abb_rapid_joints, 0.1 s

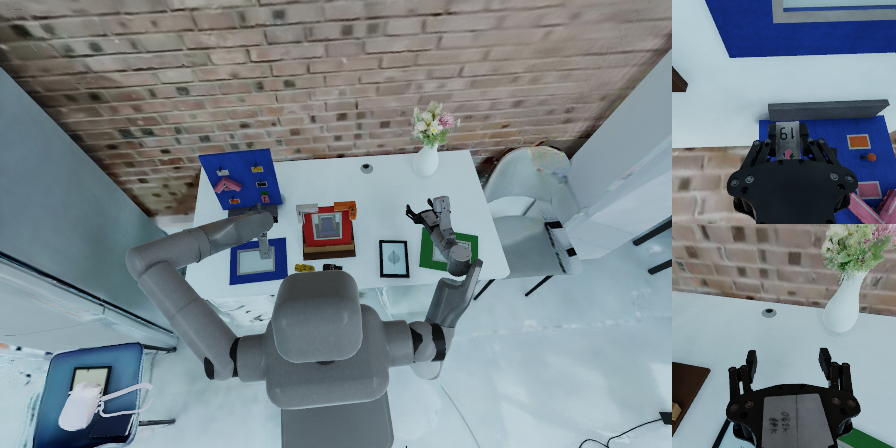R joints -5 14 32 -124 3 49 44, 465 -343 220, 94 21 -28, 22 -98 1, 70. L joints -104 39 127 -97 37 -12 -46, 531 197 78, 51 3 -86, -3 100 1, 25. Camera -121 -28 1220, 47 -2 -88, -7 -100 -1
T_ROB_R: MoveAbsJ [-4.6,13.8,31.9,-124.3,3.0,48.9,44.1], vmax, fine, tool0;
T_ROB_R: g_MoveTo 69.8;
T_ROB_L: MoveAbsJ [-104.1,39.1,127.2,-96.9,37.3,-12.3,-46.5], vmax, fine, tool0;
T_ROB_L: g_MoveTo 25.5;

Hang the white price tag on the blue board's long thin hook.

T_ROB_L: MoveAbsJ [-103.2,39.1,127.3,-95.2,37.6,-12.8,-45.1], vmax, fine, tool0;
T_ROB_L: g_MoveTo 0.0;
